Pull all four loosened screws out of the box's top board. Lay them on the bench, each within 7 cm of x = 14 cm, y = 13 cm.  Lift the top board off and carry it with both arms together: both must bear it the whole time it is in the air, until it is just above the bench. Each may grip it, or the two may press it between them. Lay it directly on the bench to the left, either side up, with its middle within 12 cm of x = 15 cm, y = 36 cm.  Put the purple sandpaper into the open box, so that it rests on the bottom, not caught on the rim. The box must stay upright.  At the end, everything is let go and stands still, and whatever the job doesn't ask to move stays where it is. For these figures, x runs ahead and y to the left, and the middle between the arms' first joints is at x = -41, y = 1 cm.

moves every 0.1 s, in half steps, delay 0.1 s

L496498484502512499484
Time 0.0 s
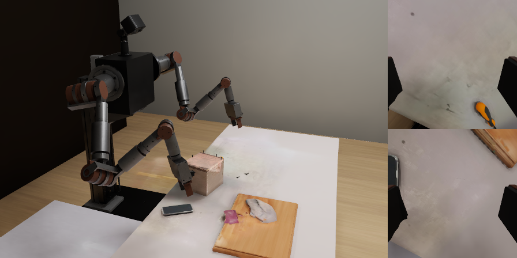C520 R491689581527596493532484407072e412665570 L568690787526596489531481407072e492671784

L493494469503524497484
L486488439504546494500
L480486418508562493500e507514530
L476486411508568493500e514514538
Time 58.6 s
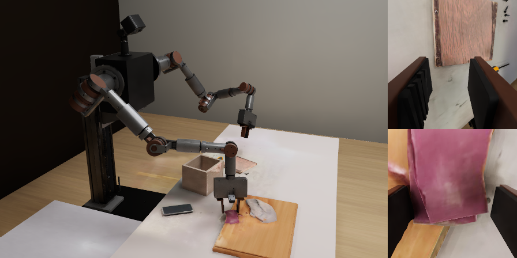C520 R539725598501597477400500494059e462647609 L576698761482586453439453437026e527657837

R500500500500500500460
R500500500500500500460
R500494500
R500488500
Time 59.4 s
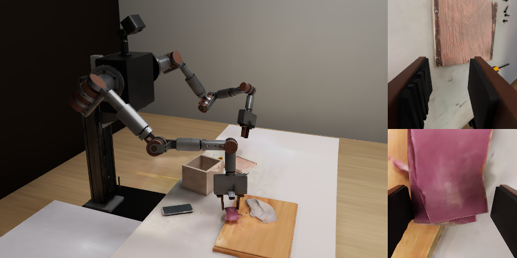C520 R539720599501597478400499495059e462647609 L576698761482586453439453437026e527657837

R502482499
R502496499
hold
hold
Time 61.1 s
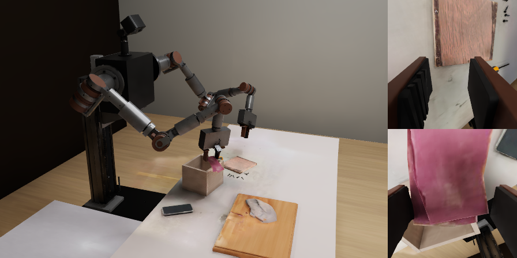C520 R518679646485598509418493443059e464644619 L576698761482586453439453437026e527657837

R450476619526462512490
R454494607524464513490
R458512594522466513490
R472542557512482508490e492510507
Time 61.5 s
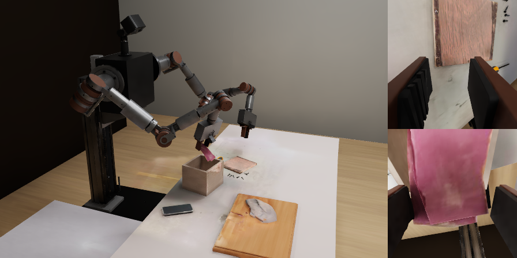C520 R508675669472594520438498422059e465643629 L576698761482586453439453437026e527657837

R487566528e485522488
R495578504
R496578501
R497580499
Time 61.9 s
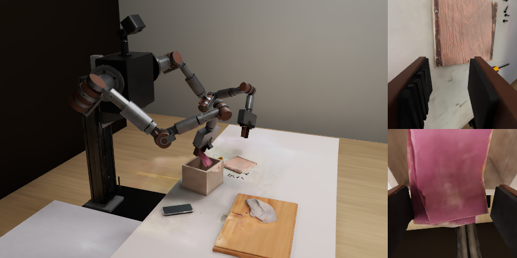C520 R506688676469592522442500419059e462646630 L576698761482586453439453437026e527657837

R497580499
R497570499
R496558500
R496544500
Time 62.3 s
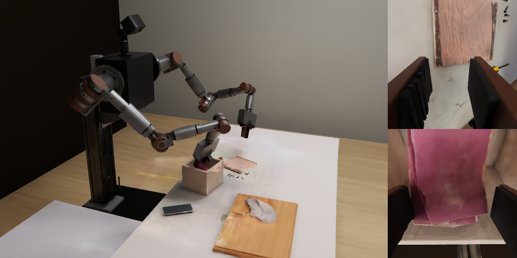C520 R506704676469592522442500419059e459650630 L576698761482586453439453437026e527657837

R497532499
R500524500
R500522500
R500512500e500500489
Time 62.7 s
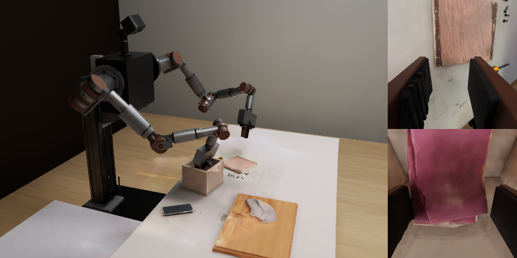C520 R506710676469592522442500419059e458652630 L576698761482586453439453437026e527657837

R498504501e500500489
R497504497
hold
hold
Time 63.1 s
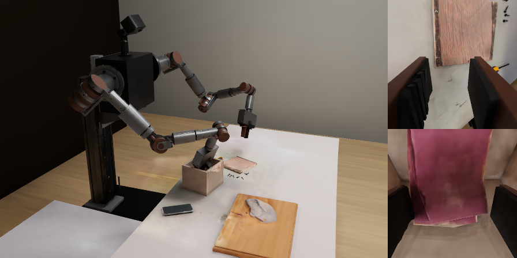C520 R505712676468592522442499418059e458652629 L576698761482586453439453437026e527657837

hold
R500500500500500500514
R501500502500500500509
R501500502500500500507
hold
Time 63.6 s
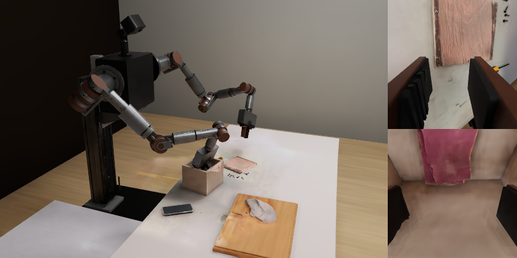C520 R505712676468592522442499418068e458652629 L576698761482586453439453437026e527657837

hold
hold
hold
R500482500
R499464498
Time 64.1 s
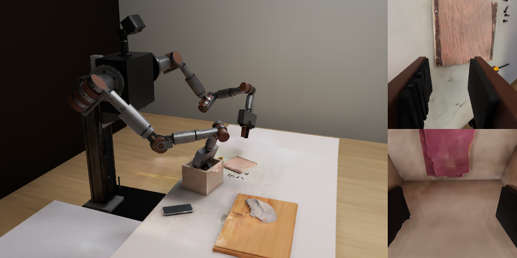C520 R505712676468592522442499419068e458652629 L576698761482586453439453437026e527657837

R502436499
R502416499
R503408497
R502408493
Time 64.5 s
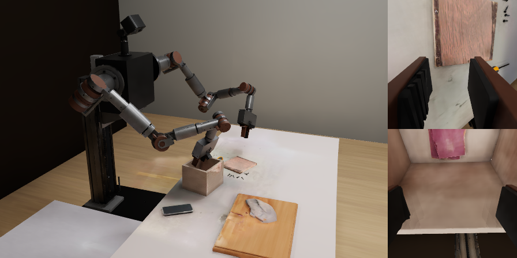C520 R504698676467592522442499418068e460649628 L576698761482586453439453437026e527657837

R497422458494500489500
R490436427489500483500
R485462395485500478500
R481480379483500477500e475518388
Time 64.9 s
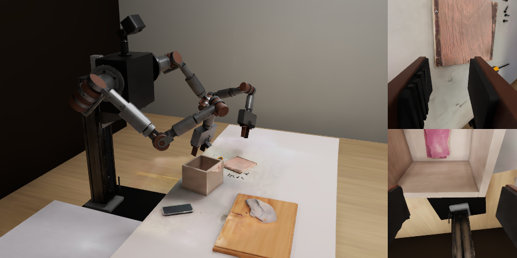C520 R504681665476596517442500418068e461648620 L576698761482586453439453437026e527657837

R480490388484502480500e476508389
R485490401487500481500
R491494435491500488500
R494498460493500494500
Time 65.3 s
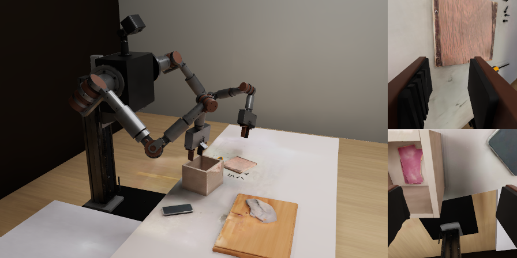C520 R500678643490599507442500419068e457650602 L576698761482586453439453437026e527657837

R498498482e497490469
R498500494e501490478
hold
hold
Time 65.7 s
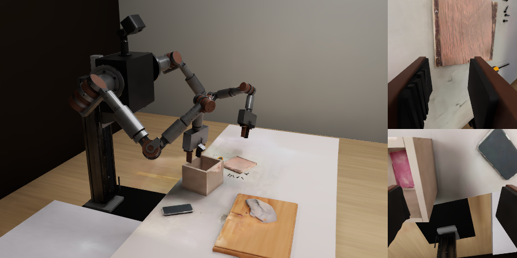C520 R499679640491600505442499418068e456649597 L576698761482586453439453437026e527657837

hold
hold
hold
hold
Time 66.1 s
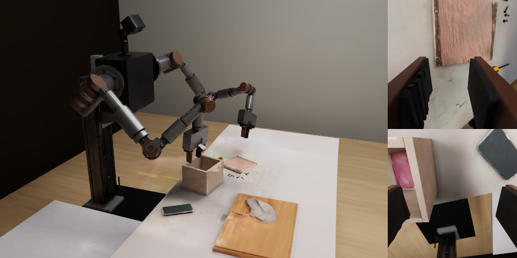C520 R499679640491600505442499418068e456649597 L576698761482586453439453437026e527657837

hold
hold
hold
hold
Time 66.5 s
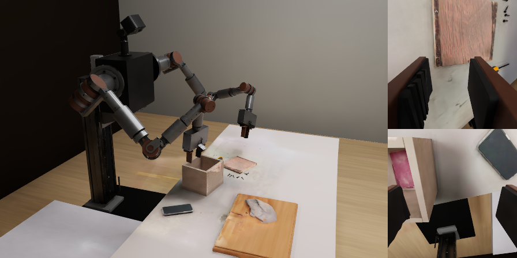C520 R499679640491600505442499418068e456649597 L576698761482586453439453437026e527657837

hold
hold
hold
hold
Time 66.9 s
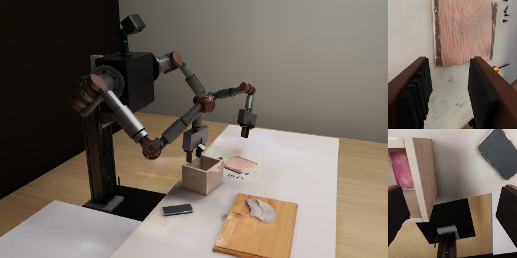C520 R499679640491600505442499418068e456649597 L576698761482586453439453437026e527657837

done
